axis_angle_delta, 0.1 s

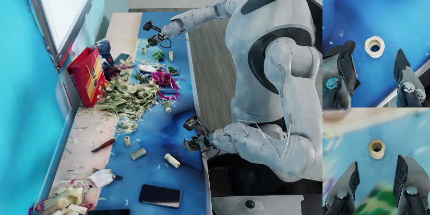R 463 -660 72, 72 -26 -64, -34 -94 0, 41. L 261 154 47, 58 -49 -65, -64 -77 0, 41. Camera 388 916 942, 0 -74 -67, -100 1 -1

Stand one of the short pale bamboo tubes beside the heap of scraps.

right position: 0.0 0.0 0.0; gripper: 4.0
left position: 0.6 -0.3 -0.6; rotation: 0.66 -0.63 0.41 0.2; gripper: 4.0
